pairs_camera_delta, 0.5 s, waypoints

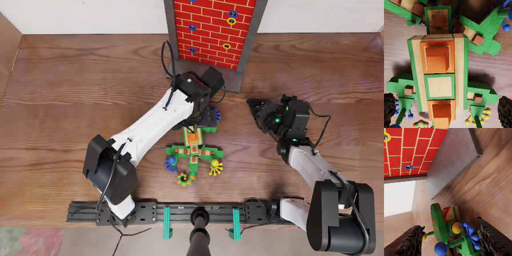R 210 -76 828, -48 -53 69, 36 60 71, 46. L 6 -13 773, 3 28 96, 100 -8 -1, 84. Camera 873, -1 -34 -94

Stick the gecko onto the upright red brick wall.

R: position x=+22 y=-20 z=-8 rotation rx=-2.1 ry=+0.9 rz=+12.9 grip=+1 | L: position x=-4 y=+3 z=+18 rotation rx=+1.4 ry=-2.8 rz=-2.7 grip=+1
